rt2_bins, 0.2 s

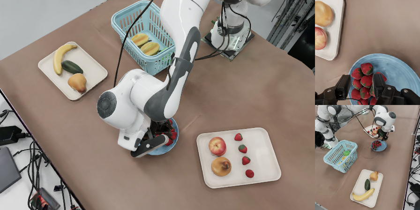R 618 196 95, -36 23 -90, 85 -32 -42, 39. Camera 839 410 966, -31 -34 -89, -74 67 0

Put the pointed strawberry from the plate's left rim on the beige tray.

0 129 127 125 129 129 129 98
